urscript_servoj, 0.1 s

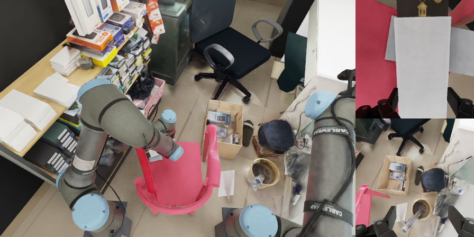R joints -109 -67 -105 -73 99 -17, 372 -533 823, 47 -1 -88, -1 -100 1, 87. L joints 46 -56 121 -153 -90 -160, 444 68 289, -3 6 -100, 90 44 0, 82. Camera -112 6 1399, 57 0 -82, 5 -100 3
servoj([-1.9090, -1.1649, -1.8261, -1.2748, 1.7275, -0.3015]) # right
rq_move(1) # right
servoj([0.8074, -0.9718, 2.1200, -2.6708, -1.5743, -2.7937]) # left
rq_move(17) # left

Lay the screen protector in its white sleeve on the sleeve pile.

servoj([0.8040, -0.9604, 2.1184, -2.6805, -1.5741, -2.7963]) # left
rq_move(46) # left
